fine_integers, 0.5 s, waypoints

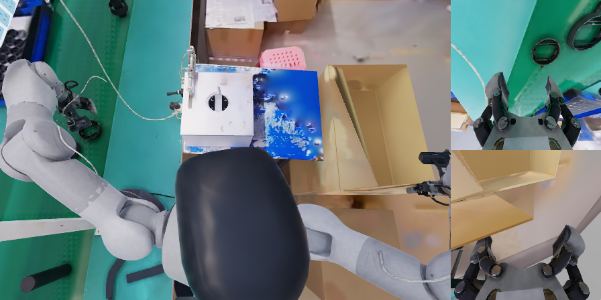R 120 -712 213, -6 -35 -93, -9 -93 36, 125. L 426 583 174, 1 0 -100, -43 90 0, 79. Camera 48 3 960, 28 0 -96, 1 -100 0
12012,-71161,21263,27716,-1477,-613,12520,42606,58314,17363,-6850,30598,-54,7887

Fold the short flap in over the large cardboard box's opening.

18841,-70859,20195,27362,-2437,-352,12586,42620,58307,17362,-6860,30598,-59,8043
